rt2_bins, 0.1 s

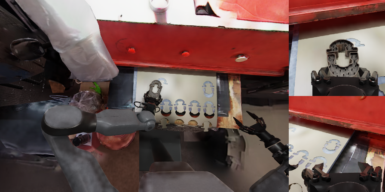R 305 -445 157, 77 32 -55, 39 -92 1, 89. L 464 58 56, 66 -21 -72, -31 -95 -1, 78. Camera 311 128 886, 16 0 -99, -1 -100 0

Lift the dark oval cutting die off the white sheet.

0 128 128 128 128 128 128 0 126 128 135 128 128 128 148
